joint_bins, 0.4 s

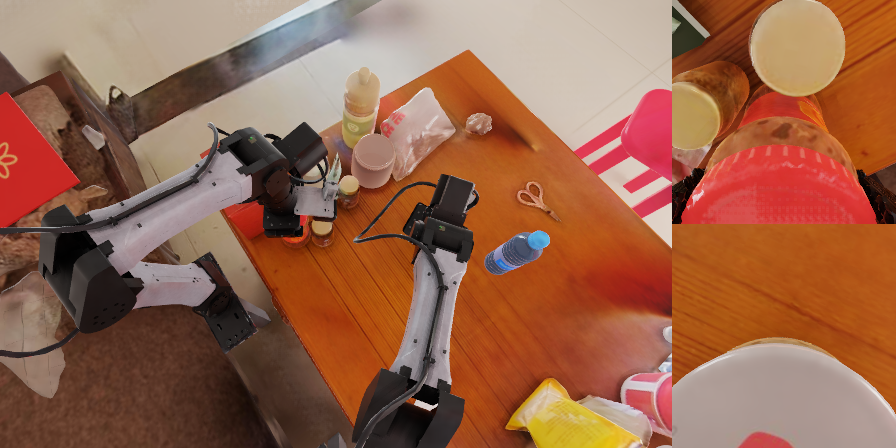R joints 35 133 115 -45 5 10, 464 84 67, 41 18 -89, 40 -92 0, 64. L joints 9 76 59 -69 3 42, 223 256 113, 8 -5 -100, -56 -83 -1, 69. Camera 152 -1 796, 19 27 -94, 82 -57 0

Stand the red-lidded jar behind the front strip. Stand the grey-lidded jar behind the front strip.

128 125 134 122 128 129 132 126 120 147 111 129 126 143
